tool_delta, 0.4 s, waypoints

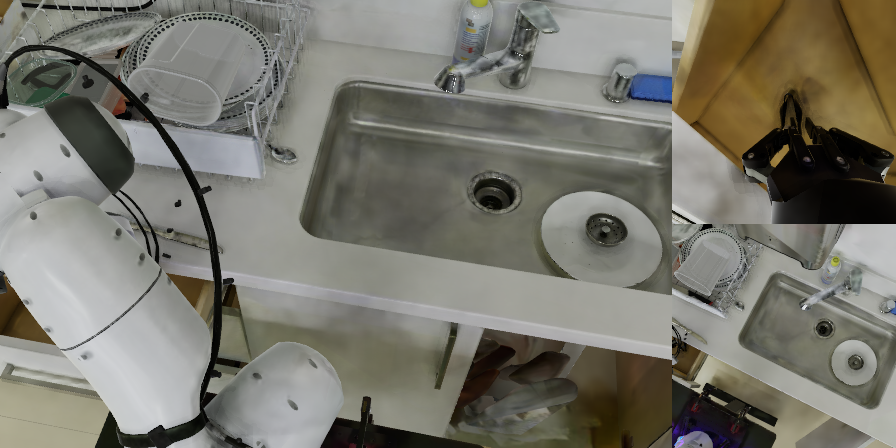R -401 1143 625, 9 95 30, -73 27 -63, 24. Camera 1155, 0 81 58, 100 0 0

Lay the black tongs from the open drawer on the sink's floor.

R496503513500499499476
